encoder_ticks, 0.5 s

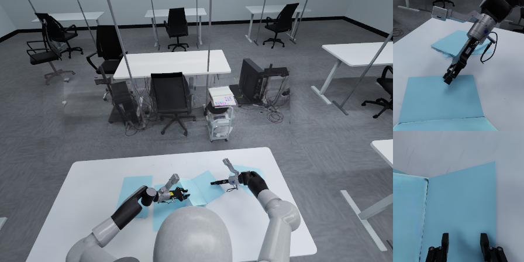R joints 78 30 -114 -44 107 30 38, 580 -122 32, 24 71 -66, 47 -68 -56, 44. L joints -43 53 58 -100 -53 30 -25, 460 65 121, 36 -75 -56, -87 -48 8, 25. Camera -45 -22 1183, 70 2 -71, 1 -100 -2
2936,2386,748,1544,3262,2390,2479,44,1561,2647,2705,910,1450,2390,1767,25

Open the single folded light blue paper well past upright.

2936,2386,748,1544,3261,2390,2479,45,1604,2676,2702,909,1459,2302,1757,24
